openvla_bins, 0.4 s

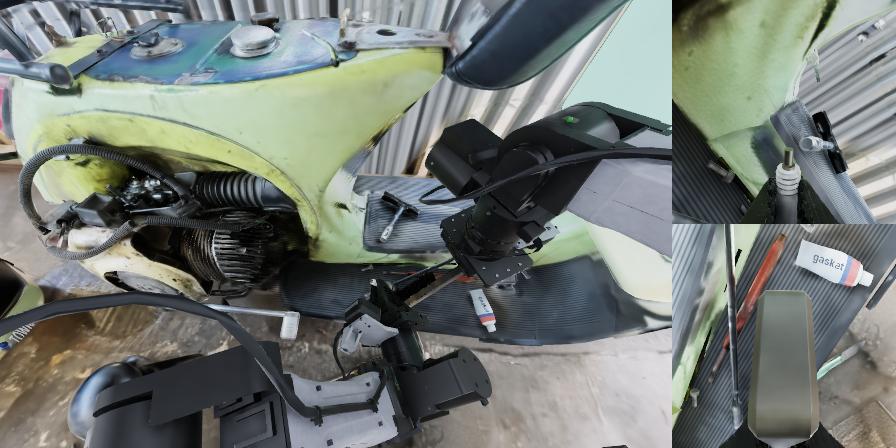R 207 64 428, 17 48 86, 39 77 -50, 11. L 79 114 493, -20 -73 65, 59 -62 -52, 11. Camera 553, 0 -61 -79

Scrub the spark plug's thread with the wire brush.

128 128 128 128 128 128 0 126 131 131 127 127 129 0
